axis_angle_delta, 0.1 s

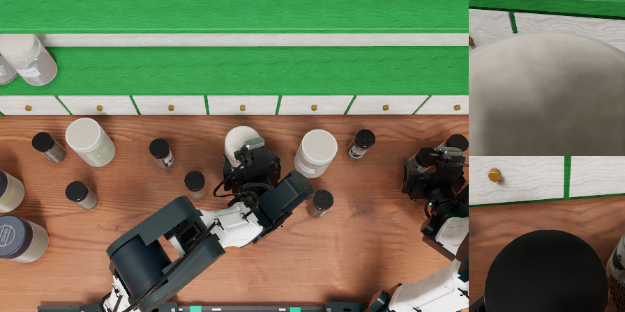R 341 -401 49, 89 2 -45, 2 -100 0, 71. L 351 14 84, 90 27 -35, 27 -96 -6, 80. Camera 31 32 906, 36 0 -93, 0 -100 0

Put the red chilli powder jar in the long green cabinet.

right gripper: 7.2
left position: 2.3 3.4 6.9; rotation: -0.51 -0.64 -0.58 3.4; gripper: 6.7
